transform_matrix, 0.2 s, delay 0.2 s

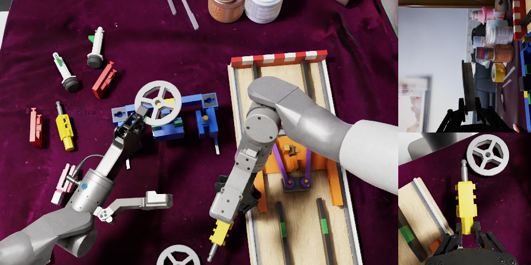R 314 -39 74, -47 18 -87, 35 94 0, 18. L 465 134 192, 89 -46 9, 3 -12 -99, 15. Camera 126 13 1113, 32 2 -95, 6 -100 0
right matrix: -0.810 0.353 -0.469 0.314 0.305 0.936 0.177 -0.039 0.501 0.000 -0.865 0.074; gripper: 0.018
left matrix: -0.464 0.033 0.885 0.465 -0.881 -0.124 -0.457 0.134 0.095 -0.992 0.086 0.192; gripper: 0.015

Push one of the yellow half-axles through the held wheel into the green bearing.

right matrix: -0.724 0.551 -0.415 0.365 0.479 0.835 0.272 -0.060 0.497 -0.002 -0.868 0.080; gripper: 0.000
left matrix: -0.372 -0.007 0.928 0.463 -0.880 -0.314 -0.355 0.105 0.294 -0.949 0.111 0.192; gripper: 0.000
